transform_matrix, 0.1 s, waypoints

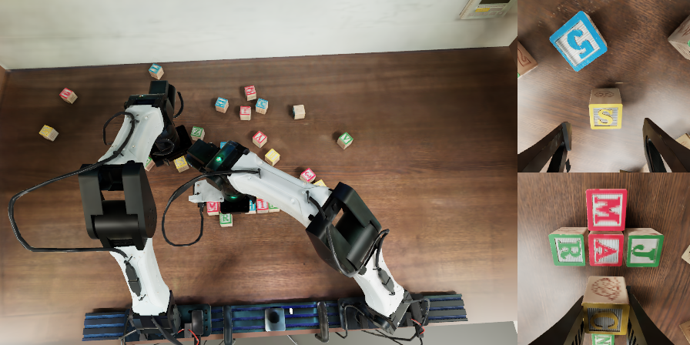R 274 83 70, 0 0 -100, 100 2 0, 29. L 405 238 57, -2 0 -100, 41 -91 -1, 59. Camera 22 31 908, 36 -1 -93, -4 -100 -1
right matrix: -0.024 1.000 -0.003 0.274 1.000 0.024 -0.002 0.083 -0.002 -0.003 -1.000 0.070; gripper: 0.029
left matrix: 0.911 0.412 -0.016 0.405 0.413 -0.911 0.004 0.238 -0.013 -0.010 -1.000 0.057; gripper: 0.059

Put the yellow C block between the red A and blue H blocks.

right matrix: -0.026 1.000 -0.004 0.273 1.000 0.026 -0.009 0.082 -0.009 -0.004 -1.000 0.060; gripper: 0.014
left matrix: 0.912 0.409 -0.012 0.405 0.409 -0.912 0.003 0.238 -0.010 -0.008 -1.000 0.048; gripper: 0.060
